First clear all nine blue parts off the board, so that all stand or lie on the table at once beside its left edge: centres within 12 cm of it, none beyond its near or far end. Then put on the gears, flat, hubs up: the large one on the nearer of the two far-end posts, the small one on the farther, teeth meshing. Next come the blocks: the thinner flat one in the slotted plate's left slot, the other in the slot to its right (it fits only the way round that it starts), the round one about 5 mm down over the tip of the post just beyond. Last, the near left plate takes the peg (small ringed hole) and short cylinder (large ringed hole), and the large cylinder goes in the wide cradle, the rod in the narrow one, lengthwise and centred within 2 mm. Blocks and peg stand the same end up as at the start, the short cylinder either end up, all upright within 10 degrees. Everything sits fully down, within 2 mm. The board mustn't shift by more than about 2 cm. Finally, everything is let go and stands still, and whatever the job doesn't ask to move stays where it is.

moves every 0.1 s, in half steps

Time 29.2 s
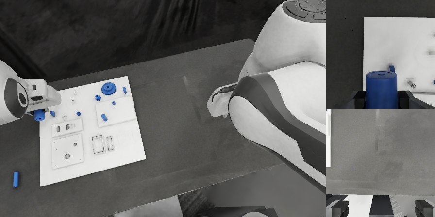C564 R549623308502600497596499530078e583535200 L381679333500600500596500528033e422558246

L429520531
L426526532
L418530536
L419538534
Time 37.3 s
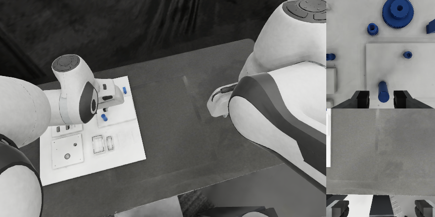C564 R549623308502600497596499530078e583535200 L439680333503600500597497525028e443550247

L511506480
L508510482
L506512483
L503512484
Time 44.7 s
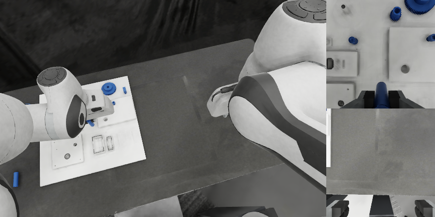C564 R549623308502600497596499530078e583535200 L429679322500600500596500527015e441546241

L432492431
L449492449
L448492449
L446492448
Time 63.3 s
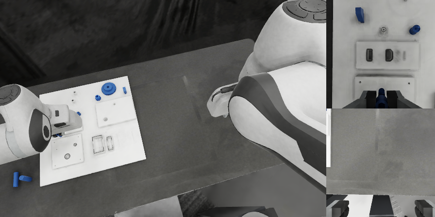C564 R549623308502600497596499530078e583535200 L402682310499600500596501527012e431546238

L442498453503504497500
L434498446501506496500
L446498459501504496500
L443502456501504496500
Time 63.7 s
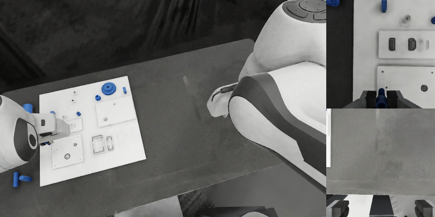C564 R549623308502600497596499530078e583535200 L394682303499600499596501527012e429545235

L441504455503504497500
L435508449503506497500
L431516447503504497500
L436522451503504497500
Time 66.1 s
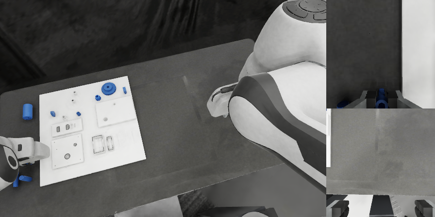C564 R549623308502600497596499530078e583535200 L376693288500600501597500526012e418550235

L501502504
L503498503
L504494501
L504494499
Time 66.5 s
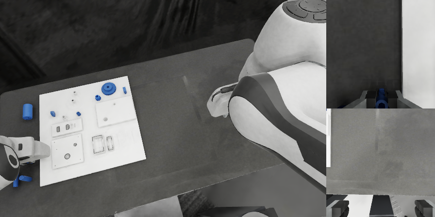C564 R549623308502600497596499530078e583535200 L376693289501600501597499525012e417551235

L503494497
L501494496
L501496496
L503496497
L503496497
L503496497
L503498499
L500504500
L501508498
L501512498
L501514498
L501514498
L503514497
L503514497
L503514497498500499514
L501512498498500499513
L500512500498500499510
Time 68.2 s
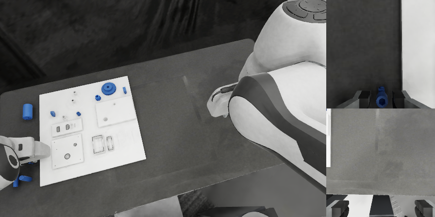C564 R549623308502600497596499530078e583535200 L376694289501600501597499525024e417551235

L500512500
L500512500
L500512500
L500492500
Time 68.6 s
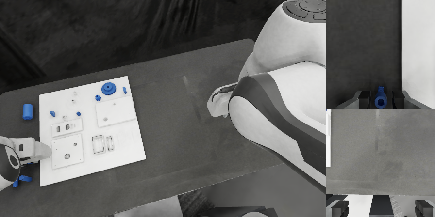C564 R549623308502600497596499530078e583535200 L377694288501600501597499525024e417551235

L500470500
L503436509
L509408516
L527414539
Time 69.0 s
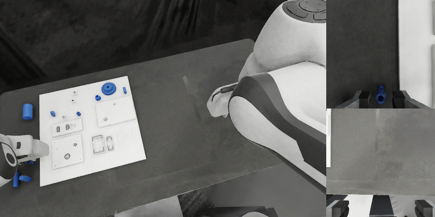C564 R549623308502600497596499530078e583535200 L376689290501600501597499525024e419549234

L546432558
L561456571
L551478555
L550488559
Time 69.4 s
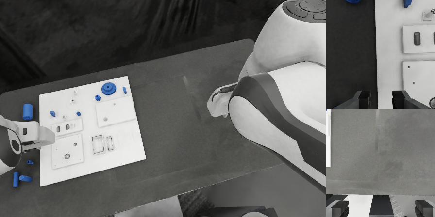C564 R549623308502600497596499530078e583535200 L384683299501600501597499523024e424546234

L545492561498494499500
L547494573498494499500
L537498561
L540500564
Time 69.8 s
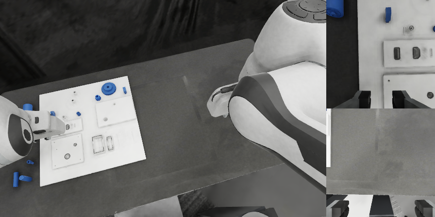C564 R549623308502600497596499530078e583535200 L391682308501600502597499523024e427547237

L540502568
L546502577
L536500563
L539502568
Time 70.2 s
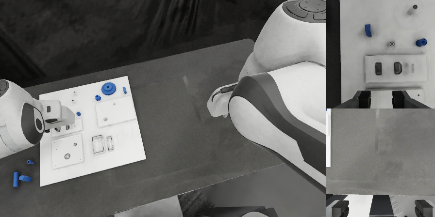C564 R549623308502600497596499530078e583535200 L398682317501600502597499524024e429549241

L540502570
L545502578
L548506584
L545508578
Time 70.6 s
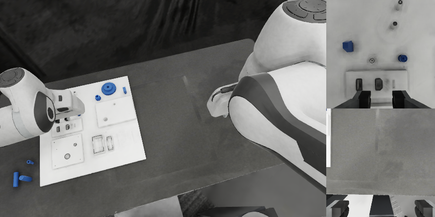C564 R549623308502600497596499530078e583535200 L405682327501600502597498524024e431552245

L536512569
L523510552
L514514540
L508516532
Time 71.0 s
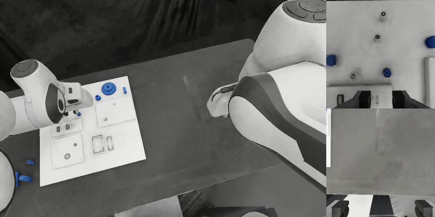C564 R549623308502600497596499530078e583535200 L410684333502600502597498524024e433555249

L508516528
L506516525
L507514523
L504508520
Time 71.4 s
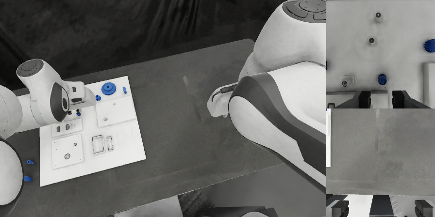C564 R549623308502600497596499530078e583535200 L412687336502600502597497524024e433557251

L501510517
L497512514
L496512511
L497510509
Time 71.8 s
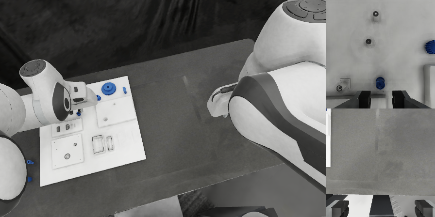C564 R549623308502600497596499530078e583535200 L412689336502600501597497524024e433559252

L495504509
L494500511
L494498511
L494496511
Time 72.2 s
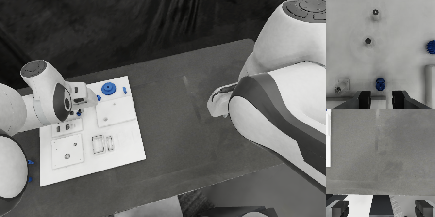C564 R549623308502600497596499530078e583535200 L412689337502600501597497524024e433559253

L495498509
L496498507
L498500506
L497500501
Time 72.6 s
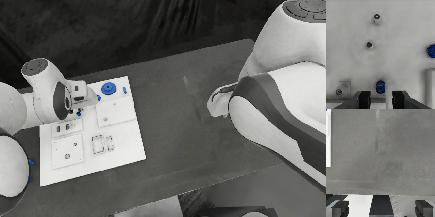C564 R549623308502600497596499530078e583535200 L412689338501600501597499525024e433560253

hold
hold
hold
hold
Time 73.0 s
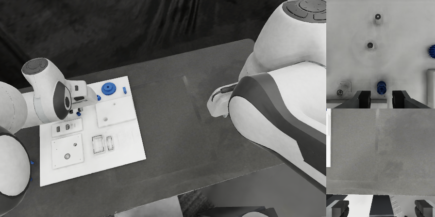C564 R549623308502600497596499530078e583535200 L412689338501600501597499526024e433560253

L500508500
L501516503
L501520503
L501524504
L499524504
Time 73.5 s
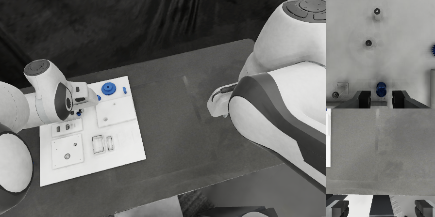C564 R549623308502600497596499530078e583535200 L412691337501600499597499526024e433561254

L499522504
L499516504
L499514504
L499514504
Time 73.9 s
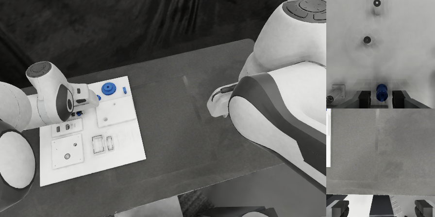C564 R549623308502600497596499530078e583535200 L412694337501600498597499526024e432563255

L501510504
L500506506
L500504506506500502500
L499502508506500502500
L498502506506500502500
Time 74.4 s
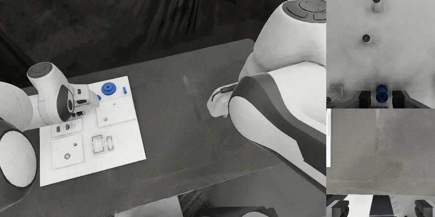C564 R549623308502600497596499530078e583535200 L412695337501600498597499525024e432563256

L500502506506500500500
L499502504
hold
hold
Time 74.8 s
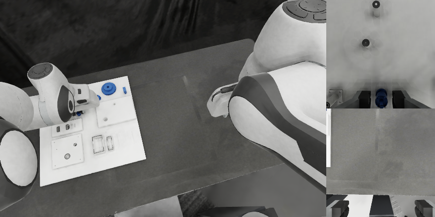C564 R549623308502600497596499530078e583535200 L412695338501600500597499525024e432564256

hold
hold
hold
L501498496
L501498496
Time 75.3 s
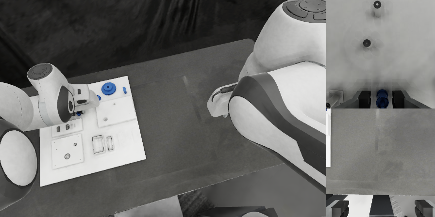C564 R549623308502600497596499530078e583535200 L411695338501600501597499526024e432564256

L503498497
L503498497
L503498499
L503498499
L503496499500500500495
L503496499500500500495
L501496498500500500491
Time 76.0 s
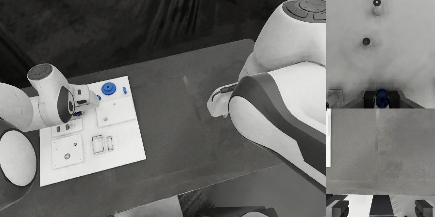C564 R549623308502600497596499530078e583535200 L412695338501600501597499526016e432564256

L500496500500500500493
L500496500500500500495
L500496500500500500495
L501498498500500500495
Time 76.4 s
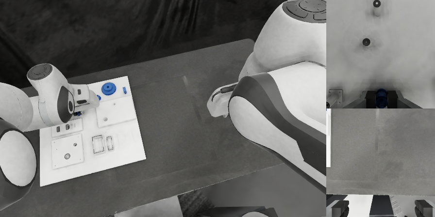C564 R549623308502600497596499530078e583535200 L412695338501600501597499526012e432564256

L501498498500500500495
L499482496500500500506
L500466494
L475444485
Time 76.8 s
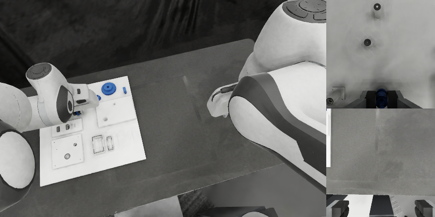C564 R549623308502600497596499530078e583535200 L412693338500600501597499526012e432562255

L452430473
L429440461
L415454451
L412472447494502498500
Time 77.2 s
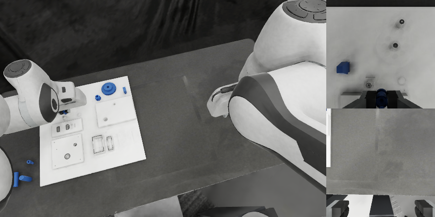C564 R549623308502600497596499530078e583535200 L401684334500600503596500527012e430557249

L442488459494502498500
L445496463495502496500
L442500464495504496500
L429500459495504496500
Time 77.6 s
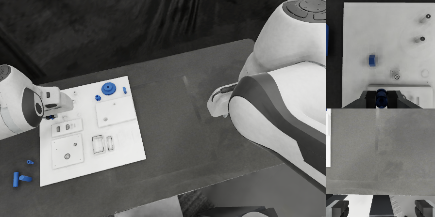C564 R549623308502600497596499530078e583535200 L391683328500600503596499526012e426556246

L444500466494504498500
L438500465
L434500463
L425500460
